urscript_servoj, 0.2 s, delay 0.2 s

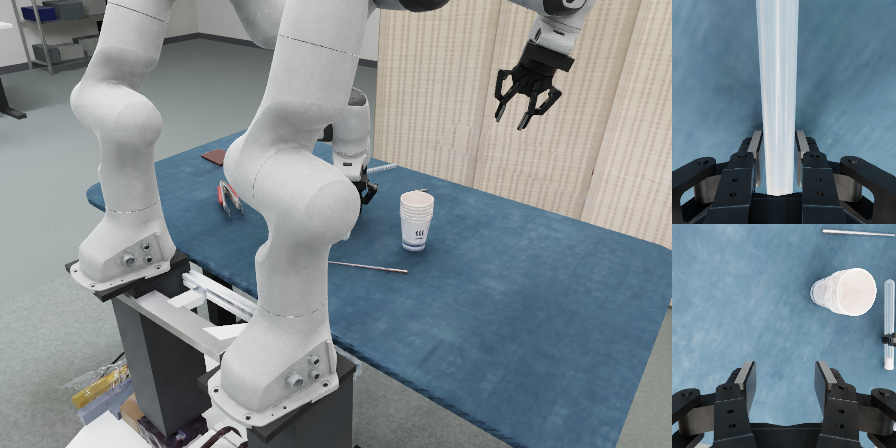R joints -11 18 1 -91 11 96 95, 595 -298 309, -18 24 -95, -44 85 30, 40. L joints -5 25 -19 -133 56 155 28, 473 36 25, 21 15 -97, -55 84 1, 20. Camera -465 -772 664, 64 59 -48, 68 -74 0
servoj([-0.1857, 0.3096, 0.0225, -1.5913, 0.2007, 1.6709, 1.6650]) # right
rq_move(134) # right
servoj([-0.0812, 0.4339, -0.3297, -2.3299, 0.9829, 2.7138, 0.4937]) # left
rq_move(195) # left

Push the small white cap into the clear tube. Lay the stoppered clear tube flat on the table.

servoj([-0.1858, 0.3041, 0.0219, -1.5968, 0.2018, 1.6684, 1.6642]) # right
servoj([-0.0812, 0.4325, -0.3297, -2.3322, 0.9829, 2.7139, 0.4927]) # left
rq_move(135) # left
